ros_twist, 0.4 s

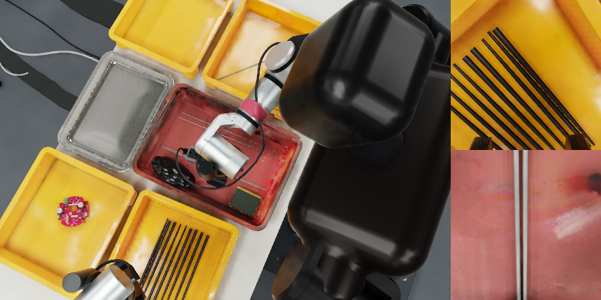R 255 40 15, 0 0 -100, 3 -100 0, 6. L 326 412 154, 0 0 -100, 83 -56 0, 44. Camera 166 204 1104, 9 -20 -97, -91 -42 0

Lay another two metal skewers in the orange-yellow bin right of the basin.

right_twist: {linear: {x: -0.001, y: -0.001, z: 0.018}, angular: {x: 0.00, y: 0.00, z: 0.00}}
right_gripper: {position: 0.000}
left_twist: {linear: {x: 0.000, y: 0.000, z: 0.000}, angular: {x: 0.00, y: 0.00, z: 0.00}}
left_gripper: {position: 0.045}
